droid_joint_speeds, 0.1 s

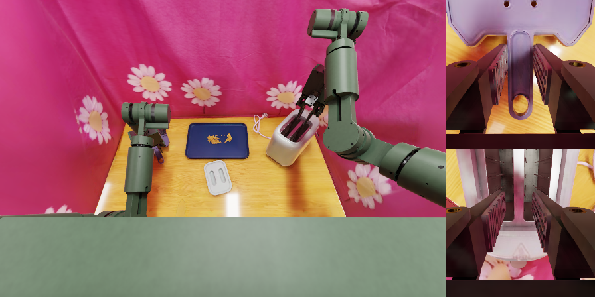R joints -31 113 117 -57 144 -107 35, 552 -317 191, 0 0 -100, 68 73 0, 27. L joints -106 -117 -89 94 -146 96 -26, 479 305 52, 22 12 -97, 47 -88 0, 24. Camera 63 7 745, 53 0 -85, 0 -100 0

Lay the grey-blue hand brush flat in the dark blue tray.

[0.00, 0.00, 0.00, 0.00, 0.00, 0.00, 0.00, 0.67, -0.16, -0.05, -0.08, -0.20, -0.06, -0.01, 0.41, 0.84]
